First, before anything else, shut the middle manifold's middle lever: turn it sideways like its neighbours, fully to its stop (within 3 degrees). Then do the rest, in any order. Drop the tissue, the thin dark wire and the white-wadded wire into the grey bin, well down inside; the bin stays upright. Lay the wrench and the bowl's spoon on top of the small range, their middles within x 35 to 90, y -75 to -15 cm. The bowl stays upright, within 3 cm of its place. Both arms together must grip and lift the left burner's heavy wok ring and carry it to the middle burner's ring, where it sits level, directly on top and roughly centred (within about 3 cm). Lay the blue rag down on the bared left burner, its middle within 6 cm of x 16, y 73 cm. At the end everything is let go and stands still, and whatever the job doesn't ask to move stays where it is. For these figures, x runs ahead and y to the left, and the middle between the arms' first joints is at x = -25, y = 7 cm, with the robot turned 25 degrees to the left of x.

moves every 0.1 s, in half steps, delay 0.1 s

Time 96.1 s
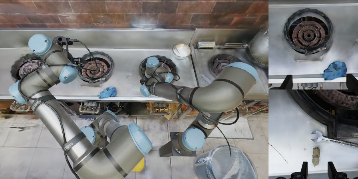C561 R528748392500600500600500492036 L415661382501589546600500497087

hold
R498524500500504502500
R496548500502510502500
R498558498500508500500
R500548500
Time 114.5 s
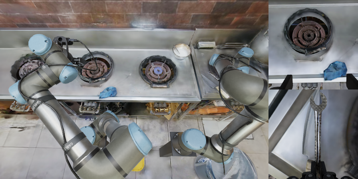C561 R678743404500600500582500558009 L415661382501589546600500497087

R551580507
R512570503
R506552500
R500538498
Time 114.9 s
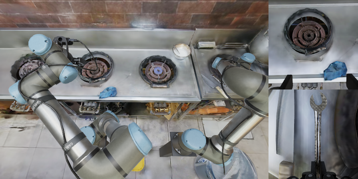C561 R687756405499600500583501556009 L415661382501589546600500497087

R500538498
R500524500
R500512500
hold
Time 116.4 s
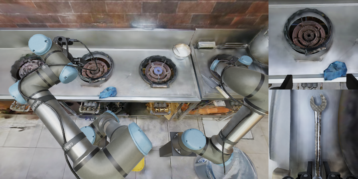C561 R687761405499600500583501556020 L415661382501589546600500497087

R485380519
R470366538
R435390576510494507500
R410424602519488515500
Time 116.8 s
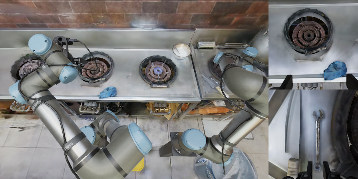C561 R683742409499600500583501556020 L415661382501589546600500497087

R391460621523484521505
R392468623521486519505
R392478623519486517507
R390478623517486517500
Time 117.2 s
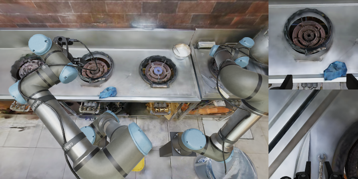C561 R665733430487598512577502563025 L415661382501589546600500497087

R390476625517486517500
R390476623519488517500
R392478623519488517500
R392478623519486517500
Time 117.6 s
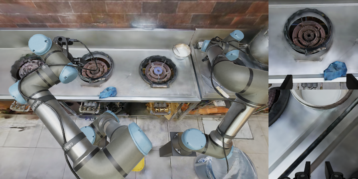C561 R645729453475594522572503570027 L415661382501589546600500497087

R390484625519486519506
R388490623521486519506
R391514619517488517506
R397534615513490511500
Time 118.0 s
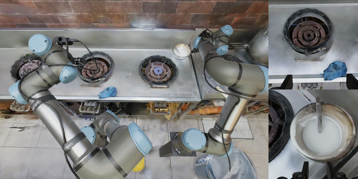C561 R625727475462587531565501576033 L415661382501589546600500497087

R419546589508492507500
R438542568508494505500
R470524534504498504500
R485510517
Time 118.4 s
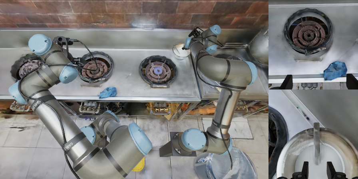C561 R611734490457583534561500579033 L415661382501589546600500497087

hold
hold
hold
R489520509500498500500
R479542515
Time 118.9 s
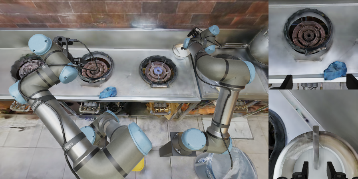C561 R610735492456583534561500579033 L415661382501589546600500497087

R471554520500496502500
R473550520
R479540517
R483532513
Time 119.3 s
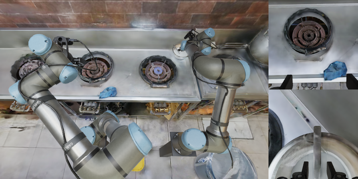C561 R605745495455583533560501580033 L415661382501589546600500497087

R485526511
R485526511
R491518509500500500467
R496508504500500500467
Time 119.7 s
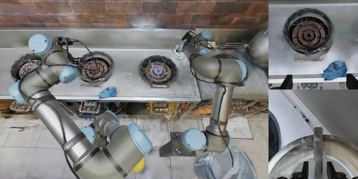C561 R603749497455583533560501580032 L415661382501589546600500497087

R500500502500500500469
R500500500500500500485
R500500500500500500485
R500500500500500500485
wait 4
R500484500
R500468500
R498446502
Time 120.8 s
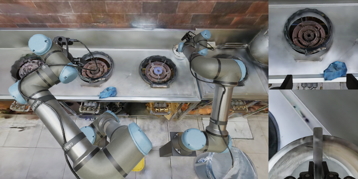C561 R603749497455583533560501580015 L415661382501589546600500497087

R496434504
R492414506
R491398509
R491404509
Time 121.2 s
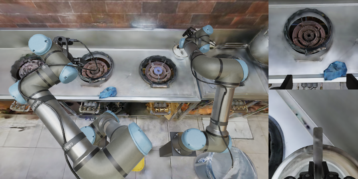C561 R602737498455583533560501580015 L415661382501589546600500497087

R492422506
R496458502
R498478502
R500494500
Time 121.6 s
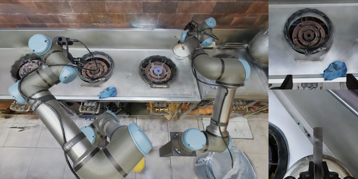C561 R601725499455583533560501580015 L415661382501589546600500497087

R500494500
R500494500
R500494500
hold
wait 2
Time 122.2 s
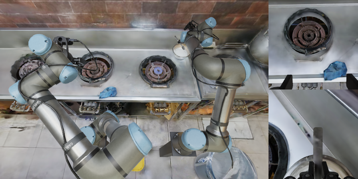C561 R601725499455583533560501580015 L415661382501589546600500497087

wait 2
R529500480496508496490
R557502458490516493490
R596504430481526489490
R613506419477532487490
R627516412473538484490
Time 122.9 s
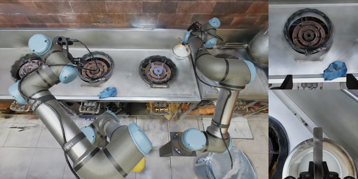C561 R612725490462587531568503573015 L415661382501589546600500497087

R629526412473540482490
R629540416469546480490
R629546418467550480490
R625554422463554478490
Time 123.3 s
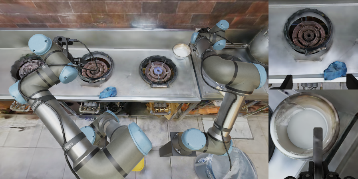C561 R635729475480596522586506551015 L415661382501589546600500497087

R625560422463554478490
R608578435469544482490
R597594442477532485490
R560600462488518493490
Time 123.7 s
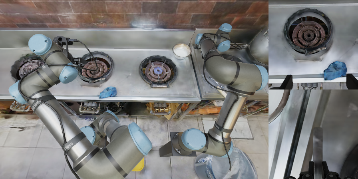C561 R656740462497600505598502522015 L415661382501589546600500497087

R537596476492510497490
R511574491
R508556494
R502542496
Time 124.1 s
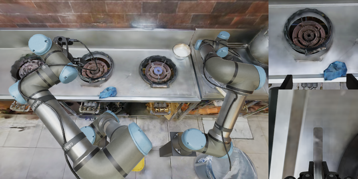C561 R663756458500600500599500516015 L415661382501589546600500497087

R502542496
R500530496
R500518496
R500506498
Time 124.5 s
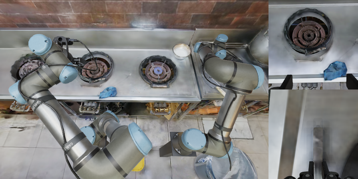C561 R663760458500600500599500516015 L415661382501589546600500497087

R502506498
R502506498
R502504498
hold
R500502500500500500517
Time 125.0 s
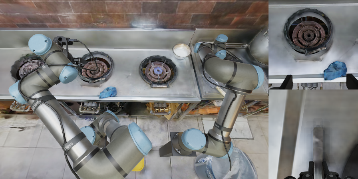C561 R663761458500600500599500516015 L415661382501589546600500497087

R500502500500500500517
R500500500500500500517
R500500500500500500508
hold
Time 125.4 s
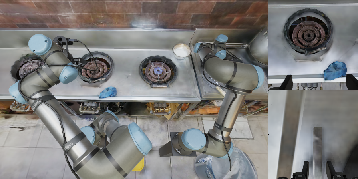C561 R663761458500600500599500516032 L415661382501589546600500497087

hold
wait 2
R500464500
R500428500
R482382501
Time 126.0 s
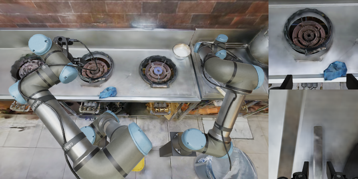C561 R663759457500600500599500516032 L415661382501589546600500497087

R464366500
R414388499502504500500
R378424498502508500500
R345464496500512500500
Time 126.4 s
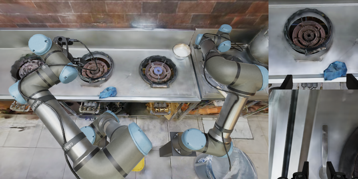C561 R650737457500600500599500513032 L415661382501589546600500497087

R343480496500512500500
R341492496500510500500
R343492494502510500500
R343492494502510500500
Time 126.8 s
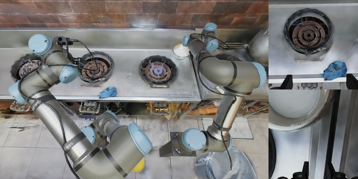C561 R622735456500600500600500507032 L415661382501589546600500497087

R341494494502510500500
R341494496500510500505
R341494494500510500505
R341494494500510500506 L486522525496502500500
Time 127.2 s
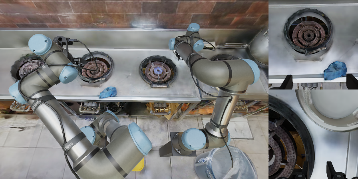C561 R597735455501600500600499501035 L415661382501589546600500497087

R341496494500510500500 L471544550492504501500
R341494496500510502500 L453576585486506501492
R341494494500510502500 L446590600484506501492
R341494494500510500500 L441600610482506503487
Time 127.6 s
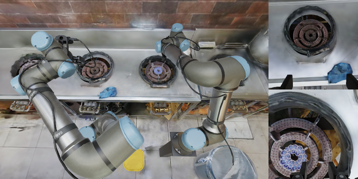C561 R568734454500600500600500494038 L409670392502591541600501495083

R341496494500510500500 L439596610482506503494
R341496494502510500500 L439596610482506503490
R343498494502510500500 L437596610482508501495
R341498494500510500500 L439596610482508501490
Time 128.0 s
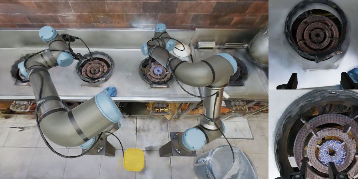C561 R540734452500600500599500488038 L398688412502595530600501491071

R343496496500510500500 L437596610482508501495
R341496494500510500505 L439598612482506503490
R341496492500510500505 L437598610482506503495
R341498494500510500505 L439598612482508503490
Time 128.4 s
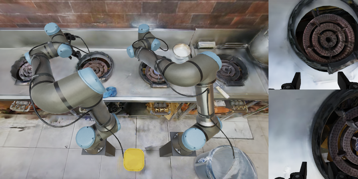C561 R511733451501600500598499482041 L387705433502598518599501486062

R341498494500510500500 L439596610482508501494
R341498494500510502500 L441600608480508501488
R341498492500510502500 L441602606478508503493
R341502492500512500500 L444606602484506503493
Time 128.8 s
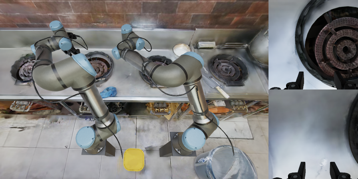C561 R483733450500600500597500476043 L375723453501600507598500481050

R341506492500512500500 L448610595490504503500
R351526493500510500500 L460596571
R361544495 L471580552
R399560494 L487544523
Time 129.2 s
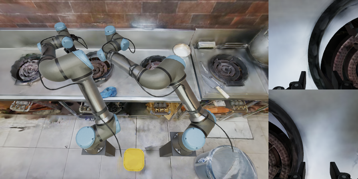C561 R452737449500600500595500469043 L366743469500600500598500479046

R434564496 L495520510
R474542498
R486516499
R496498500
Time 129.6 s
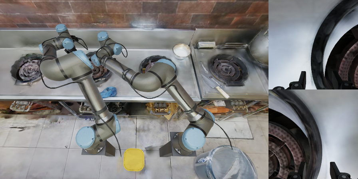C561 R444746449500600500595499469043 L365745470500600500598500479046

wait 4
R498524500 L502526500498502498500
R496550500500502500500 L502552500
R496560500 L502562500
R498550500 L502552500
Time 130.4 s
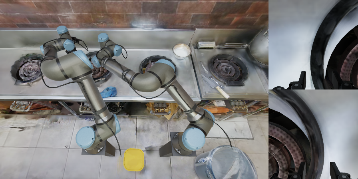C561 R443752449500600500595500468043 L366752470500600500598500478046

R500538500 L502540500
R500536500 L502536500
R500534500 L500532500
R500534500 L500534500
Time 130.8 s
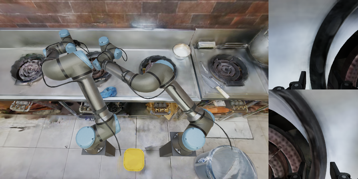C561 R443757449500600500595500468043 L366758470500600500598500478046

R502522500 L500522500
R502510500 L500512500
L500502500
hold
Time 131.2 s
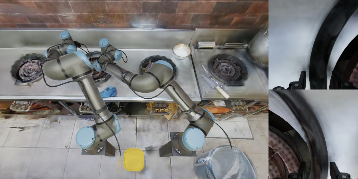C561 R443761449500600500595500468043 L366761470500600499598500478046

R500502500
R500504500 L500504500
L500504500
R500506500 L500506500
R500506500 L500506498
R502506500 L500506498
R502506500 L500506500
